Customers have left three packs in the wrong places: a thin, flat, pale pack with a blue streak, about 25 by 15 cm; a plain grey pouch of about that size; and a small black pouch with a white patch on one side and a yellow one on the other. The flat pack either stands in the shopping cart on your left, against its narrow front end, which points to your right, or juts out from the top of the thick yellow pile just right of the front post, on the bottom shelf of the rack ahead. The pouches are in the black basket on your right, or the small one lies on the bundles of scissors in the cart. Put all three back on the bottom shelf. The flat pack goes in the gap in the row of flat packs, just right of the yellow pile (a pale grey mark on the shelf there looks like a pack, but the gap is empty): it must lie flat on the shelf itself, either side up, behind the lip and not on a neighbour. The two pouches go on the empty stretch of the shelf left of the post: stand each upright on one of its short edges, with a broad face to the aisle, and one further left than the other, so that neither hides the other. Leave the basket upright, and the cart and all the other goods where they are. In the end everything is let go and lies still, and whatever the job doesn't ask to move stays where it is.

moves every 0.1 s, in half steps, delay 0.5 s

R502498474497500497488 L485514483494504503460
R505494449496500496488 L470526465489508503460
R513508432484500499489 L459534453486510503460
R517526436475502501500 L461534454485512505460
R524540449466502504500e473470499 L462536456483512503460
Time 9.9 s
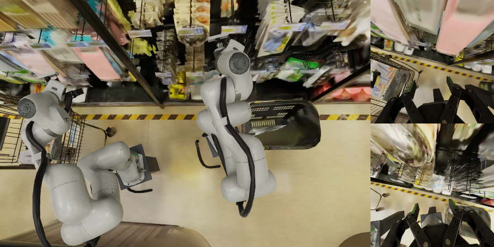C578 R512739371486588545595500531088e538731232 L333741339488588545595497531088e396694203

R529538456466502504500e468458502 L462534456484512502470
R537540458465502505500 L461532454484512502481
R543536461468502505500 L462532453485512505491
R549536469469500506500 L462532453485512505500
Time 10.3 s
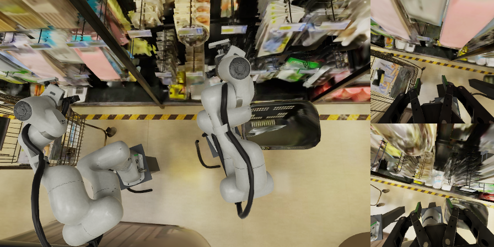C578 R513740361487592538595501531076e537735231 L328746332488591538597502526059e397694203

R552536475470500508500 L465532453484510502500
R555538480473500508500e488440521 L465532453484510502500
R558536483478498506500e488444521 L465532453484512502500
R559538485482498507500 L468530455486512503500
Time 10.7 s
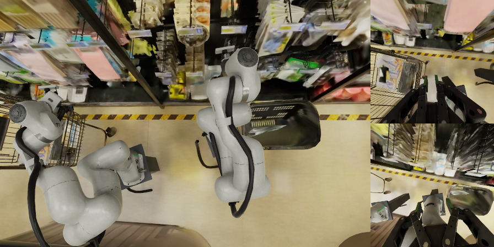C578 R520749351485598514596511527075e533727231 L320753323489595528598507516024e397692205

R556540485483498509500 L469528457487510502500
R556540487486498509500 L474524461489508503500
R558538489487498507500 L477524464490508502500
R556540490490496507500 L480522469490508502500
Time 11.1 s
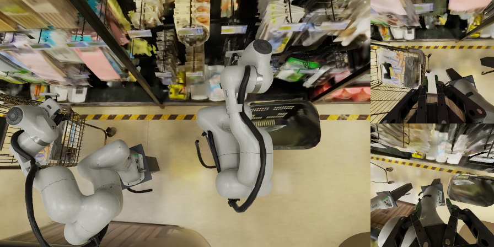C578 R532758345479597492595522523075e532716236 L312761311489598517599510505024e397690207

R556544490492494509500 L481520471492508500500
R554546490495492509500 L484518473493506502500e493498499
R552546492494492506500 L485516475494506503500
R551546493494490506500 L488516478494506503500
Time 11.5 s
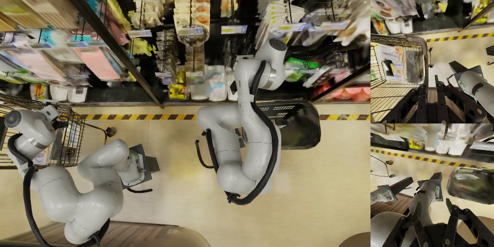C578 R543767342473594481593531521075e533707240 L306766303488599509599512498024e396688209

R551548493496488504500 L490514482496506502500
R551550493499488504500e539488523 L491510483496504502500
R548552490499488504500e537494519 L493510487
R548554488499486504500 L496504496
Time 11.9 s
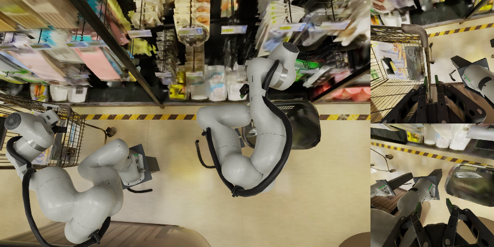C578 R554776339469592474590537524075e536701245 L303770297487599504599513492024e396688210

R548552490500484503500
R545554488504484501500
R542556485504484501500
R542558482504482501500
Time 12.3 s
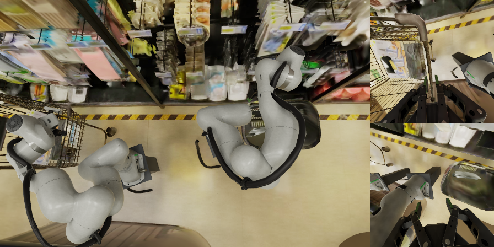C578 R563785337468590470586540530075e541698250 L301772294487599502598513489024e396688210

R539558485504480501500 Le490502493
R539558488507478501500 Le488504492
R539558488508478500500
R539560491508476500500
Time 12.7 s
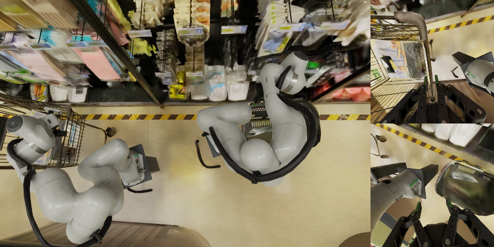C578 R573797334470590468581542542075e548697253 L301772294487599502598514489024e396688210

R539562493510474501500
R540562496511472500500
R541560495513472501500
R537560494516470501500
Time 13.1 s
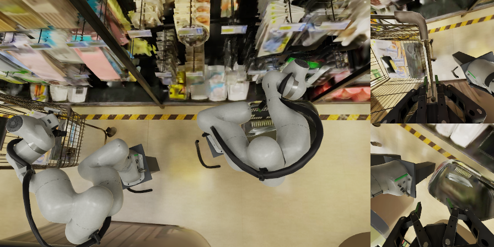C578 R580808331474591467574541554075e551699254 L301772294486599502598514489024e395688210

R538562495516470501500
R537562496516470501500
R538562495516468501500
R539562493517468502500 Le491504492
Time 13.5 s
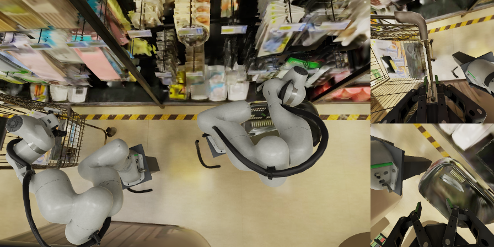C578 R589822329481594470559535573075e557703253 L301772294486599502598514489024e395688209

R535564489518470504500 Le490504490
R534564488518470504500
R534562488518468501500
R529562489518470501500
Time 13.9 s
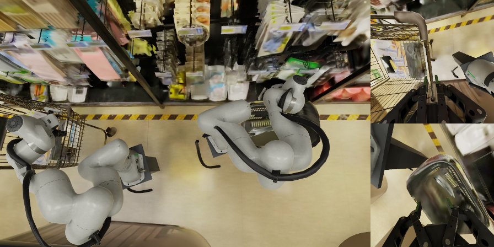C578 R597834328486596477539526588075e560711250 L301772294486599502598514489024e395689209

R527564487517472502500
R521564487516476501500
R515560490513482501500
R508554494508486500500
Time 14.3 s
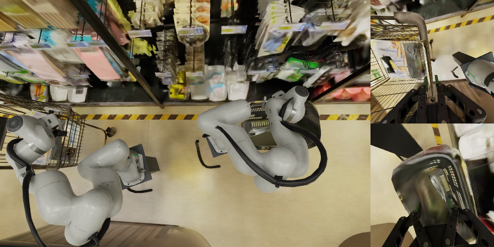C578 R604847326488598487516514598075e561721245 L301772294486599502598514489024e394689208

R508552494507488498500
R504548498504492498500
R501542499 Le490502493
R503524500503498500500 Le488504492
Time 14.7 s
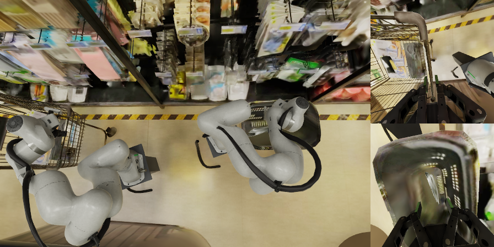C578 R608858323488599496501504600075e561729242 L301772294486599502598514489024e394689208

R501520501e501520499
R499522499
R497522500
R500518500
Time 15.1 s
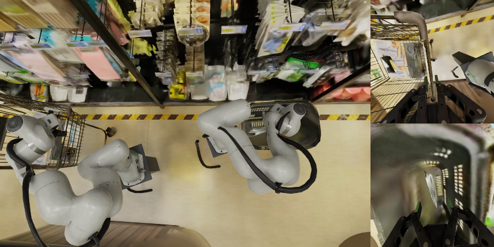C578 R608870322488599499493500600075e562737241 L301772294486599502598514489024e394689207

R500514500
R499516501
R500516503
R501514501
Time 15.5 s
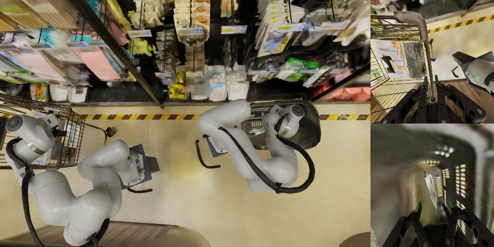C578 R608874322488599500493499600075e563740241 L301772294486599502598514489024e393689207

R501514501499500499500
R500510500 Le490504493
R501504501 Le490504493
hold
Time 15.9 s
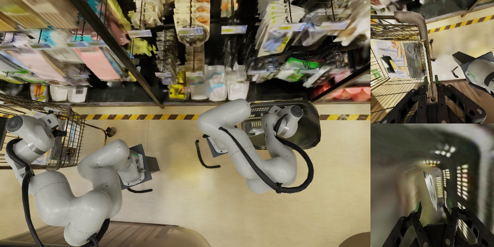C578 R607876322488599500493499600075e563743241 L301772294486599502598514489024e393690206

hold
hold
hold
R489520497 L494512497
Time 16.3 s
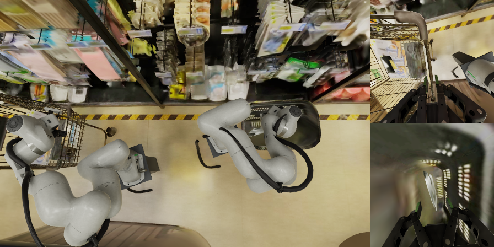C578 R607878322488599499493500600075e564744241 L301772294486599502598514489024e393690206

R476538496 L487524496
R473556499 L480530498
R483560500 L479526499
R490558499 L480516500
R492556500 L483512503
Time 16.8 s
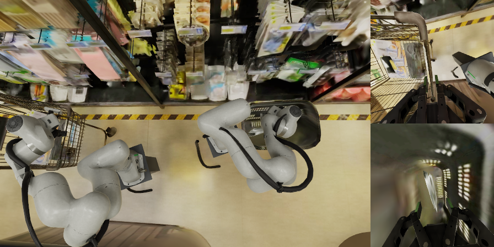C578 R607879322488599499493500600075e564745241 L301773293486599502598514489024e392690206

R493554502e524524518 L483506503
R494556500e529522522 L482502505
R497556500 L480498503
R496556502 L480496503e476494502
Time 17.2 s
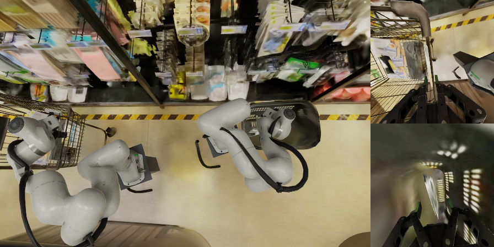C578 R602889321488599499493500600075e564751241 L298778293486599502598514489024e390687208

R493556502 L482496505e476496502
R493554499e523524525 L482496505
R499548499e532514530 L485508505504502498500
R501542501 L489518503510502498500
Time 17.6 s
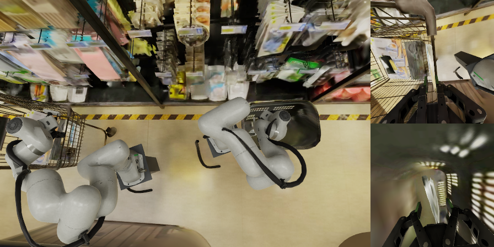C578 R601901321488599499493500600075e568758244 L294778293486599502598514489024e387685210

R500524503 L494516503510502498500
R494522500 L499514501511502500500
R497522494e513506515 L500514503511502500500
R499524499e520504522 L500518500511502500500
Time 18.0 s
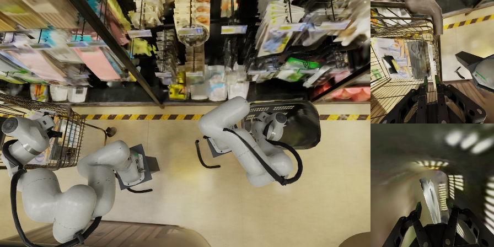C578 R599911321488599500493499600075e570764247 L291778294486599502598514489024e384684211

R500520503 L499512501507502498500
R501514501 L500506503
R497516500 L500506503504500498500
R496516499e509506511 L499506504506500500500e495510487
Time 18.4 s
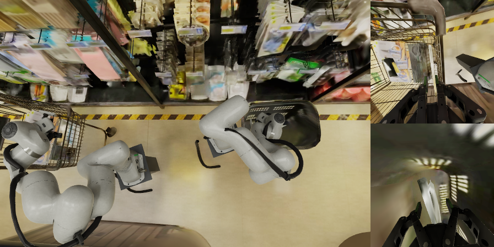C578 R599917321488599500493500600075e574766251 L289781294488599510598513489024e383685210

R499514501e513502515 L500504503e494510486
R501514499
R500508500
R497504500
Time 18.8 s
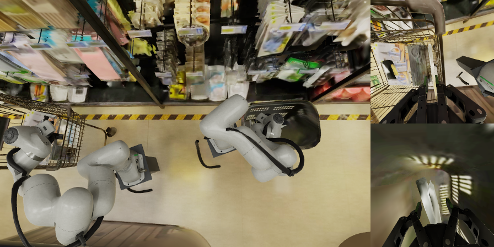C578 R599920321488599499493500600075e576767254 L289783294488598513598513488024e383686208

hold
hold
hold
R500500500500500500460 L500500500500500500476
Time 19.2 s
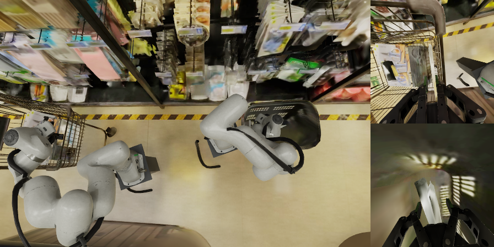C578 R599923321489599499493500600075e578768255 L289784294489598515598513489024e383687207

R500500500500500500460 L500500500500500500476
R500500500500500500460 L500500500500500500480
R500498500500500500460 L500500500500500500490
R500498500500500500460e510492510 L500500500500500500492
R500498500500500500460e512490511 L500500500500500500492
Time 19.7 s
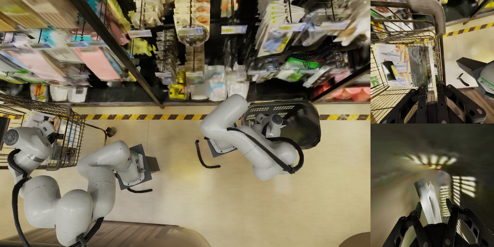C578 R598923321488599499493500600073e577769256 L289784294489598515598513489021e383687207

R501480499499500501464 L503486500500500500492
R501464501499500501469 L504474498
R501450499500500500469 L504466498
R500450497500500500469 L504468498e507518481
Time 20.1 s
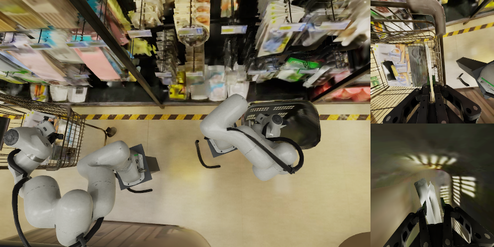C578 R598923321488599500493500600036e578768256 L289784294488598515598513489009e383688206

R499422499 L507448501e511522480
R500392500 L510426501
R499372499 L513414498
R497378497e468402475 L513420498
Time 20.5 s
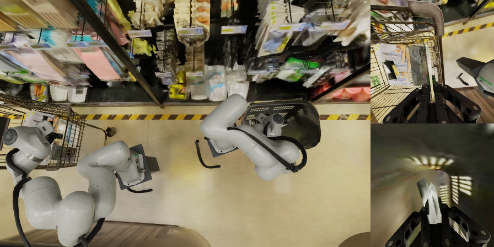C578 R599918321488599499493500600031e579762256 L290780294488598515598514489009e384690204

R496386499e461412477 L513422501
R497384497 L513420501
R498380496 L513420501
R499380501 L514420500
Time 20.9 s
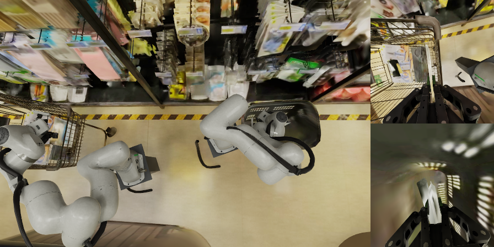C578 R599902321488599500493499600031e578749253 L291769294488598515598514489009e386693201

R497382503 L513422501
R496384496 L513422501
R496382496e421410505 L513420501
R496382496e412418508 L513420501
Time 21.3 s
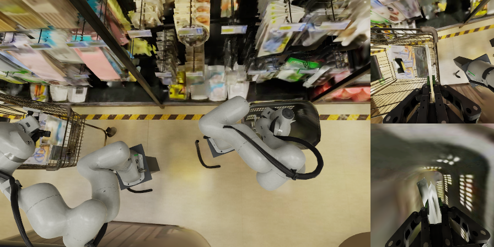C578 R599875321488599500493499600031e569726250 L294750293488598515598514489009e388695200

R496382499 L511420503
R497382497 L511420503
R496382499 L511420503
R494382500 L513420501
